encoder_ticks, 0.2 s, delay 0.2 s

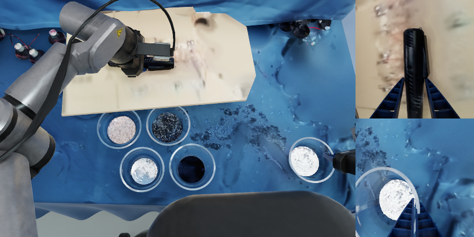R joints 18 -71 6 -88 77 -39 55, 266 -450 53, 38 29 -88, 17 -96 -24, 2. L joints -75 36 -59 -54 -99 -64 -25, 552 106 168, 24 -28 -93, -96 5 -26, 38. Camera 144 21 899, 30 -1 -96, -4 -100 0
2257,1242,2114,1052,2927,1600,2675,2,1196,2455,1374,1434,924,1322,1762,38

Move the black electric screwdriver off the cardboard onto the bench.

2284,1221,2095,1024,2919,1603,2691,0,1191,2465,1379,1421,926,1310,1756,0
